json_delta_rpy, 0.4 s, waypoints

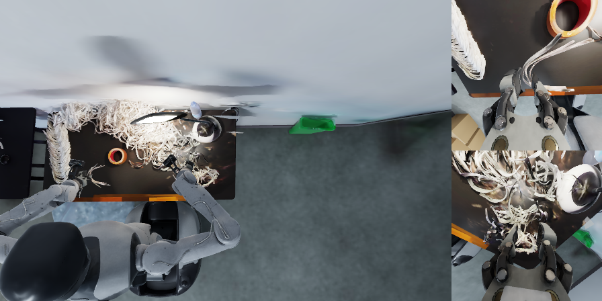R 384 -287 150, 41 12 -91, 68 -70 22, 40. L 329 281 134, 34 5 -94, -12 -99 -10, 18. Camera 320 -509 1501, 10 0 -99, -2 -100 0

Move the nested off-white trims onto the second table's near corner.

{"right": {"position": {"x": -0.1, "y": 0.0, "z": -0.2}}, "left": {"position": {"x": -10.9, "y": 104.4, "z": 4.8}, "rotation": {"roll": -4.2, "pitch": -2.7, "yaw": 25.0}, "grip": 0.03}}
